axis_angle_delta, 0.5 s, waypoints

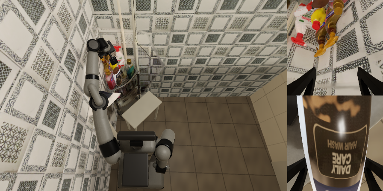R 41 -191 -426, -2 0 -100, 65 -76 -2, 79. L 552 228 490, 40 30 -86, -63 78 -2, 59. Camera -158 -35 1229, 47 0 -88, 0 -100 0

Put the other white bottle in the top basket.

right position: 13.0 -5.9 7.6; rotation: -0.35 0.20 0.92 32.9; gripper: 3.9
left position: 0.0 0.0 0.0; rotation: -0.39 -0.26 -0.88 0.1; gripper: 6.0
